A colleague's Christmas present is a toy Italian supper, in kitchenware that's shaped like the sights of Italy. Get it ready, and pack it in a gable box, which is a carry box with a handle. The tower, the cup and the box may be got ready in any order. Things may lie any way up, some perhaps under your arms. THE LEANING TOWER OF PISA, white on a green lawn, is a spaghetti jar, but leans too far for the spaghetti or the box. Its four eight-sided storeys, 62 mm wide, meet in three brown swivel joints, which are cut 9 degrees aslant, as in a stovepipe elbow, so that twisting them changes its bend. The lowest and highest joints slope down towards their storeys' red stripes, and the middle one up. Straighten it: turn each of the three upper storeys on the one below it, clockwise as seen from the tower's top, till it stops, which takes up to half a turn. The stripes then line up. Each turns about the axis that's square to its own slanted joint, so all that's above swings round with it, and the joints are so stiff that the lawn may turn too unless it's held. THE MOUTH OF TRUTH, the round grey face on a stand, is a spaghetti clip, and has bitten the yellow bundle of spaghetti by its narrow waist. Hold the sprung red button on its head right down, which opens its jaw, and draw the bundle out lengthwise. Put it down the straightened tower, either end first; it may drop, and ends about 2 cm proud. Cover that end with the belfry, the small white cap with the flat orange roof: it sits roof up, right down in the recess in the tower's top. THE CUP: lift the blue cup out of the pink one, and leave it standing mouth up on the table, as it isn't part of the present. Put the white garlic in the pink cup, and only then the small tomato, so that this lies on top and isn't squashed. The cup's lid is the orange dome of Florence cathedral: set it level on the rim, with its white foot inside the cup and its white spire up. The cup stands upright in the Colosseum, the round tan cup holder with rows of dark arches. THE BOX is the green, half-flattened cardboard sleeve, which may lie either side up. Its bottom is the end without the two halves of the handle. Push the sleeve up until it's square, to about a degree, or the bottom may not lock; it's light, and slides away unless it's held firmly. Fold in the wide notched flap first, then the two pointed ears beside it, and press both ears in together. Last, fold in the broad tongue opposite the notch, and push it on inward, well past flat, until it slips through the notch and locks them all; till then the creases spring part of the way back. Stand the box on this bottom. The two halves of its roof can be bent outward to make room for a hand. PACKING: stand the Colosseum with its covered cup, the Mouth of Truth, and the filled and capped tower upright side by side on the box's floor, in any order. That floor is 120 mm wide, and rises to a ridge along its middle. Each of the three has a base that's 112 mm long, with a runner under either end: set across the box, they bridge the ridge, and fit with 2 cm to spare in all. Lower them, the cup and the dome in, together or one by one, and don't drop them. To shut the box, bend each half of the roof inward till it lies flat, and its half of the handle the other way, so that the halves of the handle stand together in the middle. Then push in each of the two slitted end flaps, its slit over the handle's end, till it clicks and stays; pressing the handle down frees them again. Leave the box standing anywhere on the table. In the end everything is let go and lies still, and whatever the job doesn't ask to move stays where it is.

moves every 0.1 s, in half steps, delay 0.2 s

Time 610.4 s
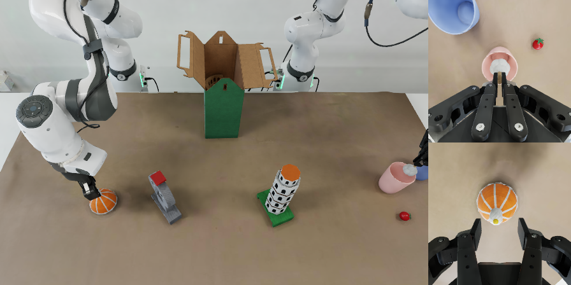C555 R418695340501600502548501412051e401600456 L657682362499600501476501403009e618596473

L502492504
L500494506
L500496506
L498498506
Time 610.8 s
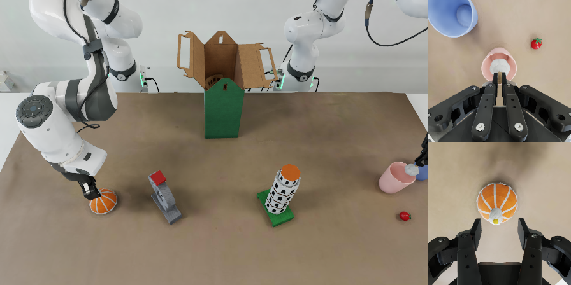C555 R418695340501600502548501412051e401600456 L658681362499600501474501403009e618596474

L498500506
L496502504
L498504504
L498504504
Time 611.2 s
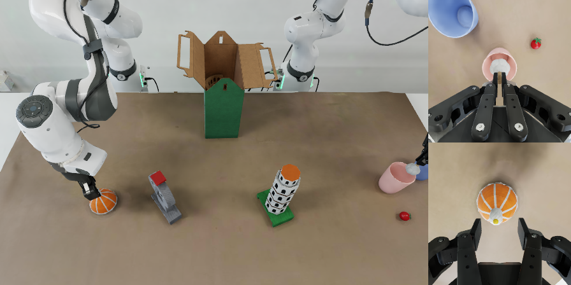C555 R418695340501600502548501412051e401600456 L658680362499600501474500404009e618596474

L498502502
hold
hold
hold
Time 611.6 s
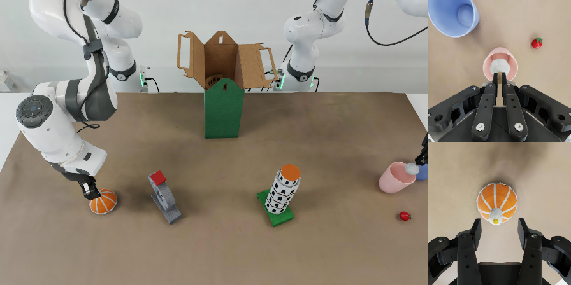C555 R418695340501600502548501412051e401600456 L658681362499600501474501404009e618596474

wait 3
L498508500
L498512500
L496526498
L496536496
L496544494
L498548492
L498548490
